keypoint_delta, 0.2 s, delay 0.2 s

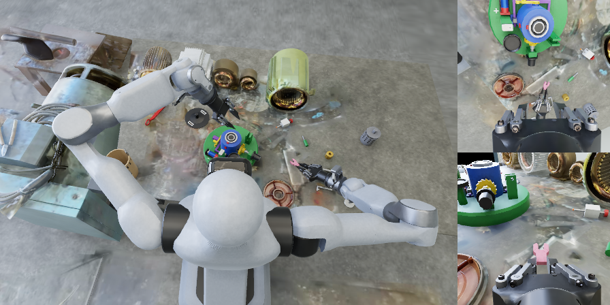R 358 1246 582, -60 50 62, 72 0 69, 17. L 38 904 603, 56 83 -4, 42 -24 88, 42. Camera 1291, 1 89 46, 100 -1 0

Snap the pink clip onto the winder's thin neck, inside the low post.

R472482513498499494468495475 L500500500502499505498501497
